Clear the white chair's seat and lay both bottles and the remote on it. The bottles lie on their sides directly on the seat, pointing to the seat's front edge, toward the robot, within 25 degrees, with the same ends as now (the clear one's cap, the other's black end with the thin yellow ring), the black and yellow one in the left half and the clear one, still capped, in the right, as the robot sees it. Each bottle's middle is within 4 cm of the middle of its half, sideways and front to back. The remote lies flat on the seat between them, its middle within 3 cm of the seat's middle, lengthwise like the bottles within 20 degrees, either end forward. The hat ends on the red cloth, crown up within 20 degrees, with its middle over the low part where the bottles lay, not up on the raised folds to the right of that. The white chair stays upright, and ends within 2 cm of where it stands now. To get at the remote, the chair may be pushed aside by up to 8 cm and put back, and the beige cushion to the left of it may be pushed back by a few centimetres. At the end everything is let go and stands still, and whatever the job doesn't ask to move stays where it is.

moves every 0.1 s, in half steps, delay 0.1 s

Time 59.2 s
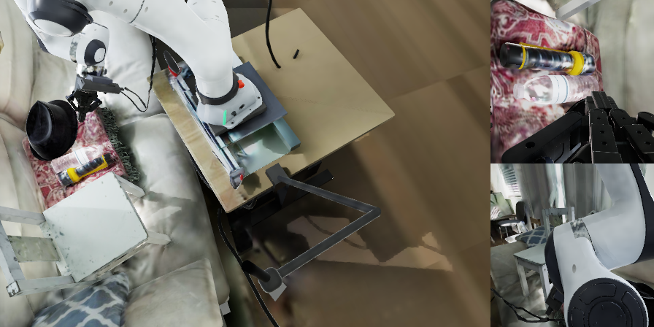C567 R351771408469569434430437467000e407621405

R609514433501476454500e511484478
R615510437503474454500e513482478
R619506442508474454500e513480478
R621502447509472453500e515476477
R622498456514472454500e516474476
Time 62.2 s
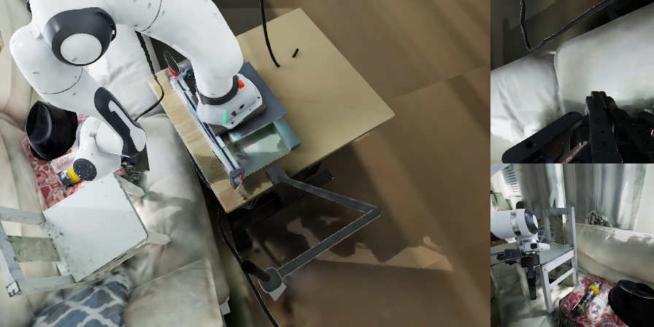C567 R402779388510579561505561421000e418615376

R505482431485460527500e533470485
R511482429482462526500e533470487
R515480425479462523500e533470487
R522480425478464520500e533470487
R528478424477464518500e532470489
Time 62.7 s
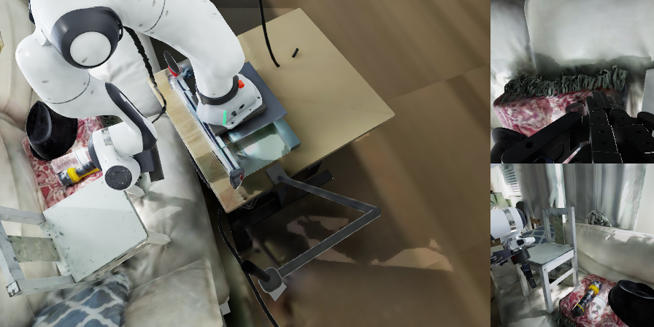C567 R401780371480585549516552416000e422613372

R533478427475466514500e532472489
R540478428475468512500e533472491
R544478433476470510500e531472492
R548476438475470508500e531472492
R552476441476470505500e532472494
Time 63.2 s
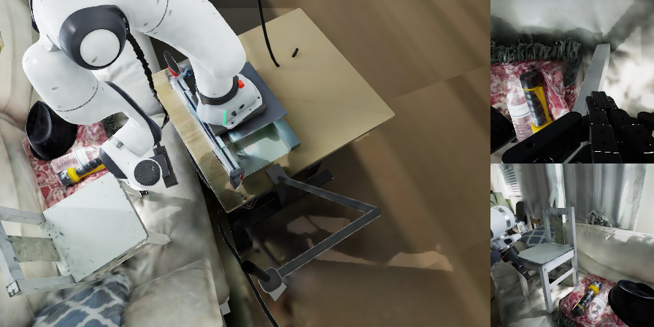C567 R406779354464589527530539413000e425612369

R554474446475472503500e532472494
R556474452477474501500e531472496
R556474456478476500500e531472496
R554474463481478497500e529472497
R554474468481478497500e530474499
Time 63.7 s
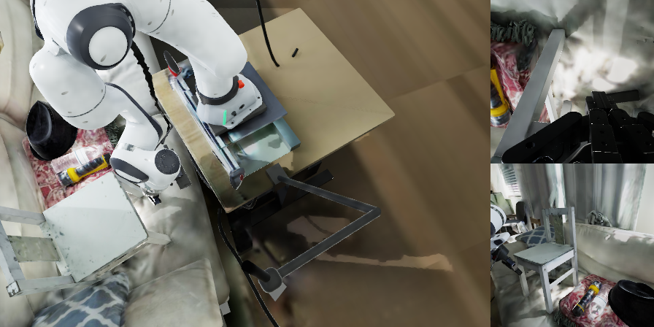C567 R415779341460592505545524414000e428610367

R551474471484480498500e528474500
R547474477486482497500e528474500
R545474482488482496500e526474500
R542474487490484496500e527474502
R538474492490486497500e525474503
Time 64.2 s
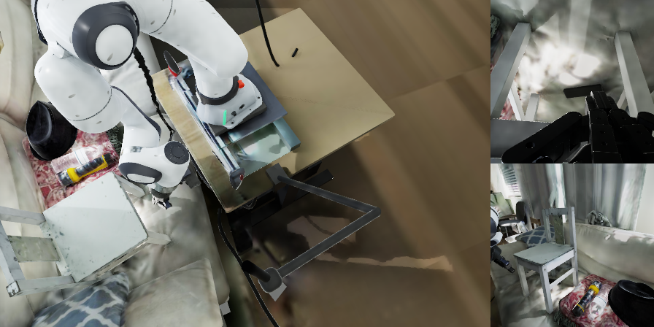C567 R424778333464593490556513418000e430610365

R533476496493488499500e523476504
R528476500493490499500e523476504
R520478503496492500500e521476504
R514478507e520478507
R510478509e518478508
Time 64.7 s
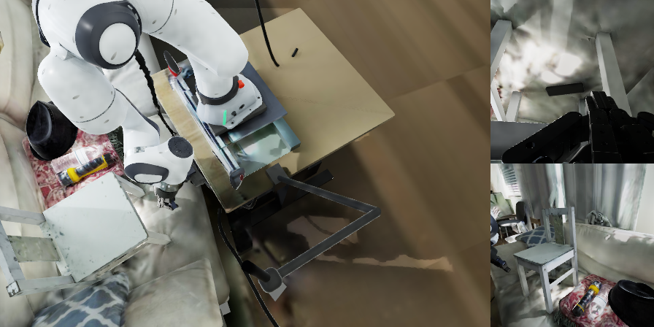C567 R429777330467593483561508421000e431609364

R506478510
R505478513
R503480514
R503480514
R503482512
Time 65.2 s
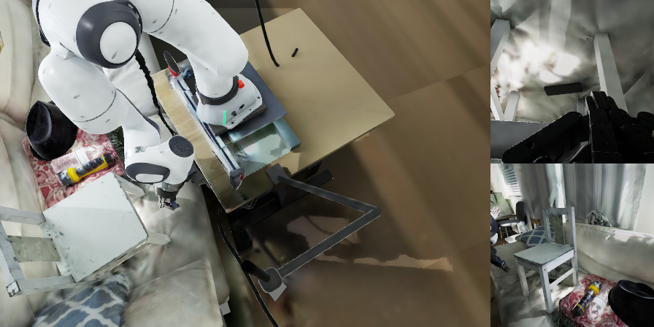C567 R430777330467593483562508422000e431609365

R501486508
R501490504
hold
hold
R499506498
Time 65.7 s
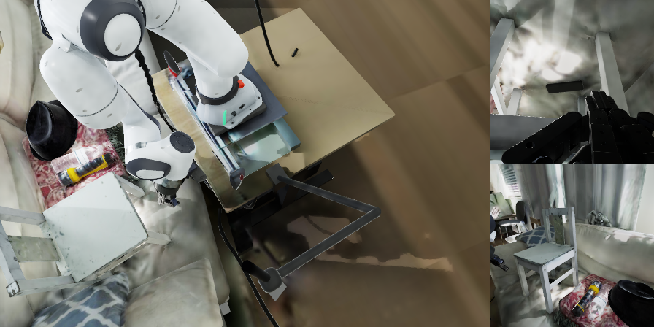C567 R430774332466592483562508422000e433606366

R500506500
R498506501
R498506501
R498506501
R498506501
R498506501
R499506498
R499506498
R501506497
R501506497
R501506497
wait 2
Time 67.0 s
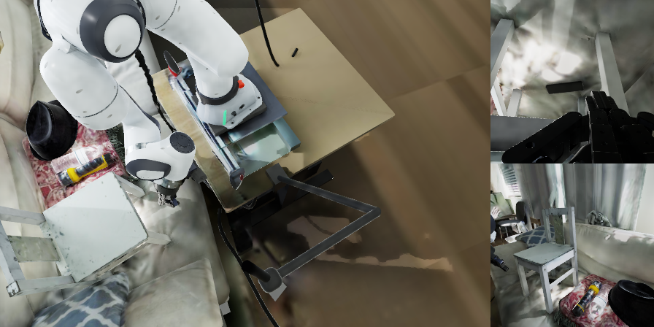C567 R430774332466593483562508422000e433606366

hold
hold
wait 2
R499516486502500495500
R497534471504500490500
R498564451509500484500
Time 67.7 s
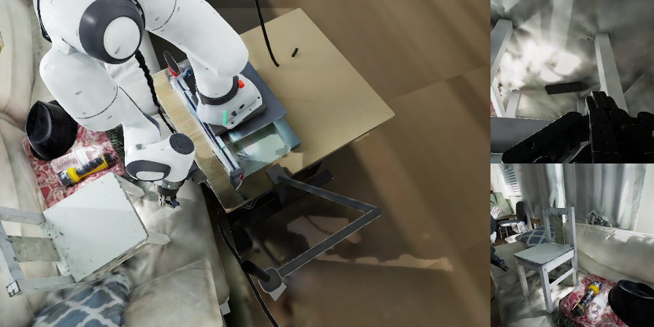C567 R430775330467593483562507422000e432608365

R497590439513500478500
R502616439512500480500e440622451
R505634442510498483500e441638448
R511648457507498486500
R515654468506498489500
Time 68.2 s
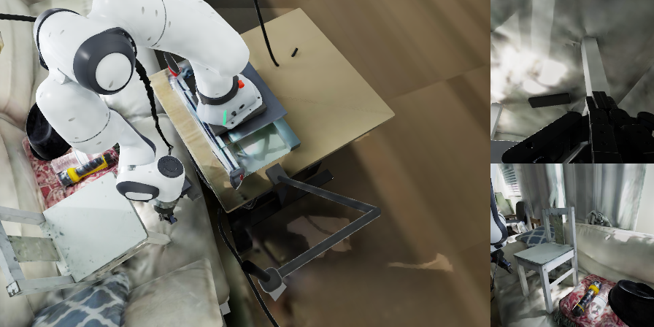C567 R429789320475596486563505423000e426622358

R515648477504498494500
R512640480
R504630483501496502500
R500620485499496507500
R494600485499496507500
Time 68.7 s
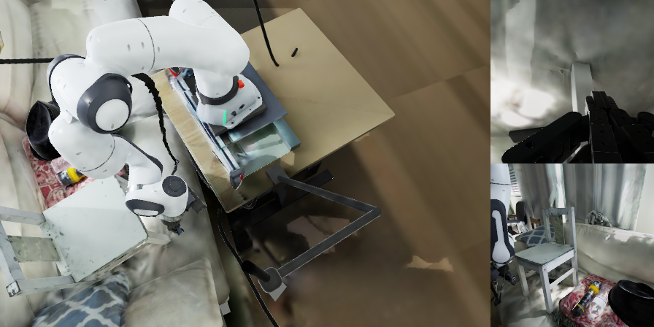C567 R431813318479597488564504423000e420645352

R492582486497496508500
R486560482494498511500
R481542480491498516500
R478530478490502519500
R481522473488502520500
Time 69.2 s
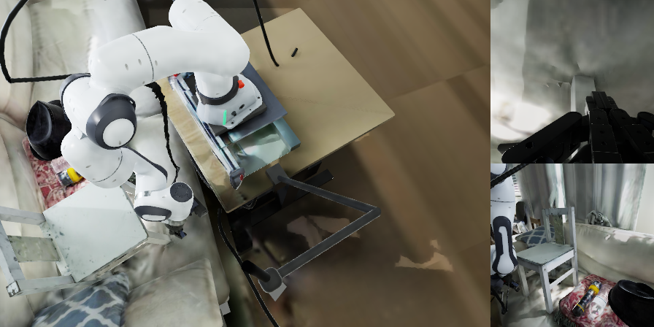C567 R429826317474596486566507425000e419658351

R486512469489504515500
R487506467491504510500
R486502465493504505500
R484500465495506504500
R484500465495506504500
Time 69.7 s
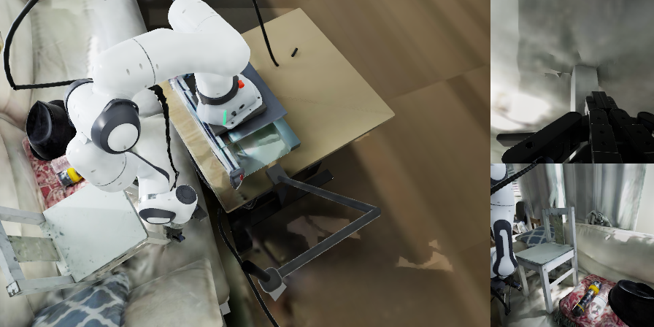C567 R426829313468593483565508425000e420661349

R485500467497506503500
R479500463497506503500
R476500460497508503500
R470500458498508505500
R468500457498508505500
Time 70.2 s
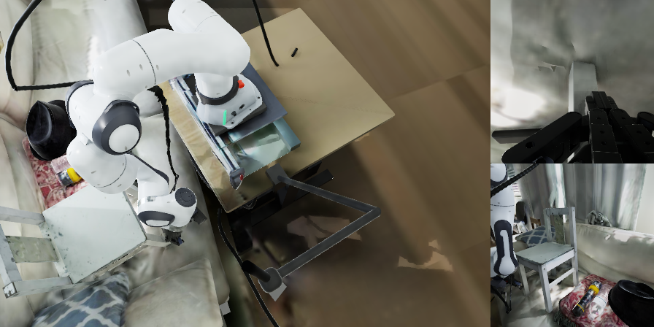C567 R426829310468593481565507424000e421662349

R466500458500506504500
R465500460500506504500
R463500461500506504500
R463502461500506504500
R464502463500506504500
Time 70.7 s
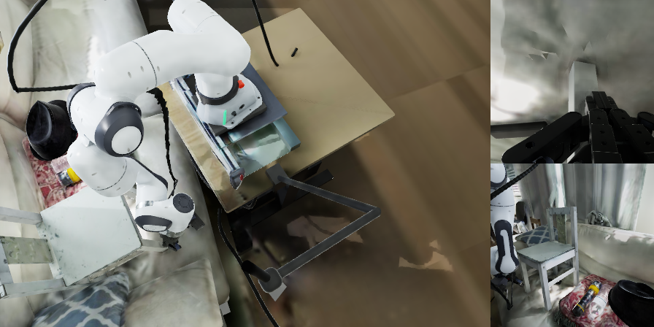C567 R423829305467592481563507423000e422663348

R464502463500506506500
R462502464500506506500
R458502461500506506500
R460500464500506506500
R462500470500504506500
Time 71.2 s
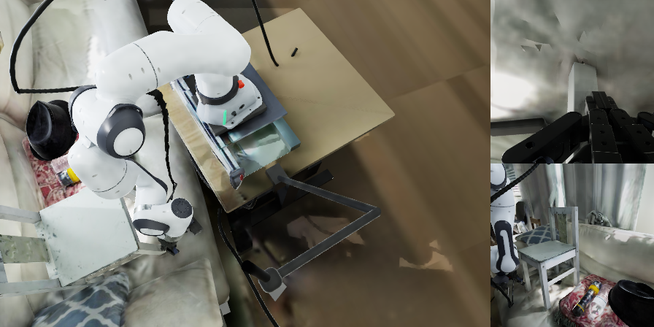C567 R422829302466592482562507422000e422664348

R462500474499504507500
R463498476499504507500
R463498476499504507500
R463498476499504507500
R463498476499504507500
R463498476499504507500
R457498472499504507500
R453498467499504507500
R447498463499504507500
R441498461499504507500
R436498459499504509500
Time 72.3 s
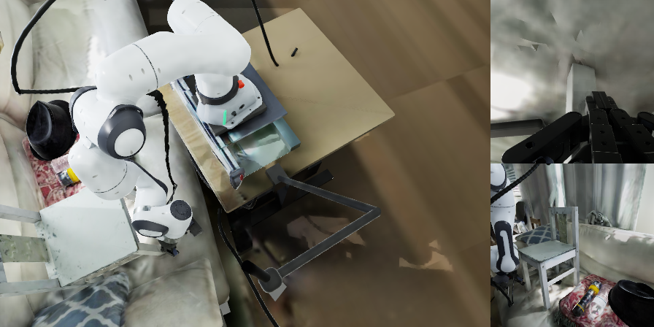C567 R422830301467593482562507422000e423665348

R431496456499504509500
R430496459497504510500
R431496461496504512500
R444496477497504514500
R458496491495504515500
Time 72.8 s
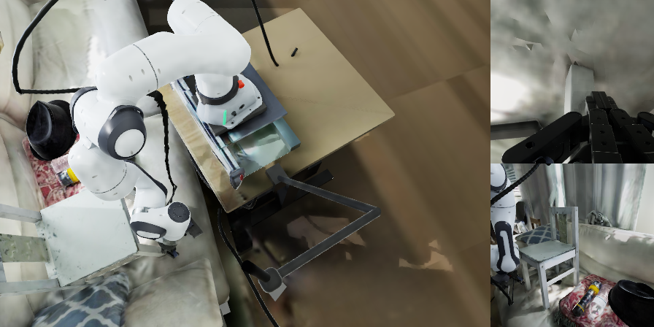C567 R423830300469594483562506422000e423665348

R473496507495504515500
R488498524493504516500
R481498544491508516500
R475496562489510515500
R458496573486514514500
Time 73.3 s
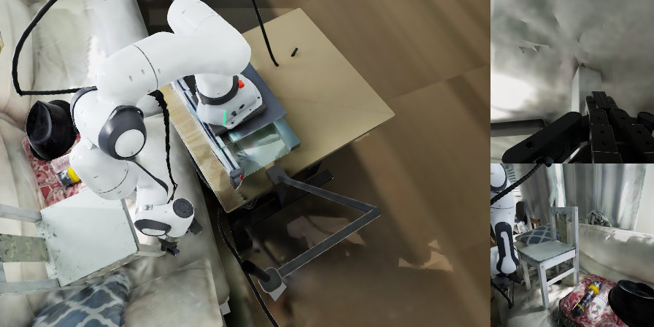C567 R421831303464591480562507421000e422666348

R444496580484516513500
R425498566483518517500e438510572
R414500549482516520500e440520576
R410504529481516523500
R411506514479516523500
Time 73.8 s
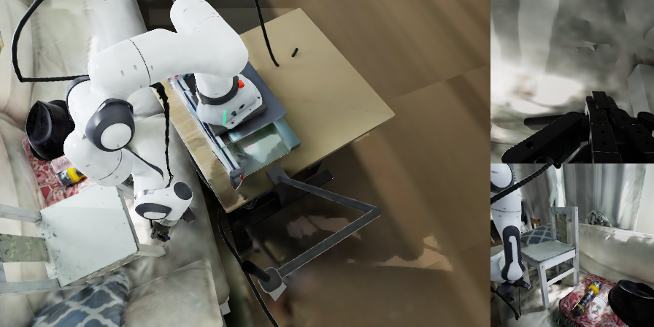C567 R408832315453585475556507417000e416667355

R413508498481514523514
R415510486482512524508e484544535
R416510479484510526521e491548527
R417512481486510525513
R419514481486512525530
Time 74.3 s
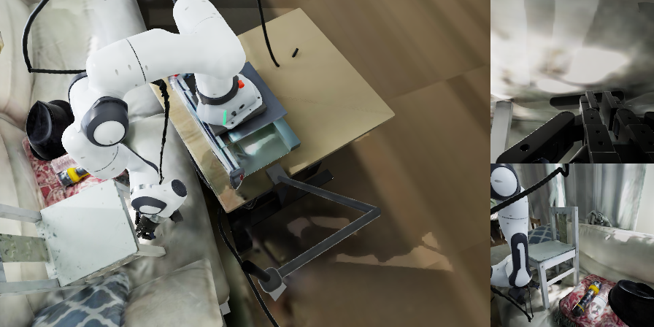C567 R391833316440574471550507414015e412673361

R418514479486512525521
R429514472487510522526
R440516468489508522517e525550486
R461514462491506516516e530542477
R478512455493504514508
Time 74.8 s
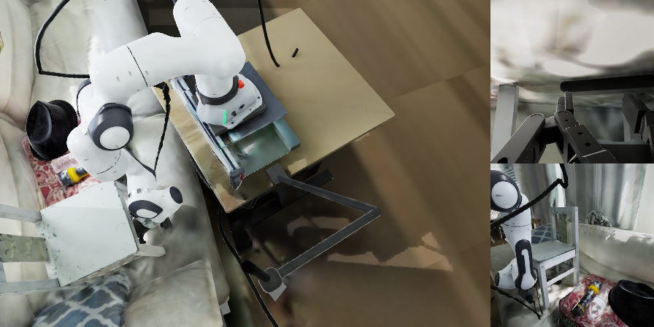C567 R378835312430565470546508411052e414680362

R490510452494502511512
R495510455495504509506
R494510464497506508509e536528471
R496512469499508507505e536526471
R496508480498508505500
